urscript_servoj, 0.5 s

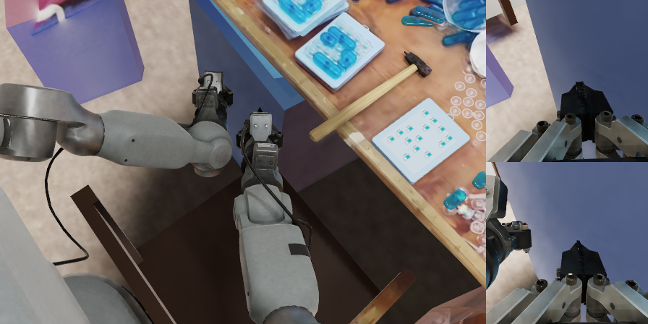R joints -21 83 -64 53 55 9 7, 532 222 -215, 56 69 -46, 78 -63 0, 0. L joints 38 -76 19 -37 -68 -26 -53, 538 404 -321, 50 67 -54, 80 -60 -1, 0. Camera 171 -198 777, 24 32 -92, 80 -60 0
servoj([-0.3667, 1.4483, -1.1084, 0.9172, 0.9528, 0.1579, 0.1179]) # right
rq_move(255) # right
servoj([0.6643, -1.3333, 0.3261, -0.6503, -1.1820, -0.4589, -0.9239]) # left
rq_move(255) # left

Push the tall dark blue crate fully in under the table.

servoj([-0.3544, 1.4559, -1.0921, 0.8855, 0.9591, 0.1705, 0.1183]) # right
servoj([0.6400, -1.3438, 0.3304, -0.6383, -1.1755, -0.4651, -0.8995]) # left
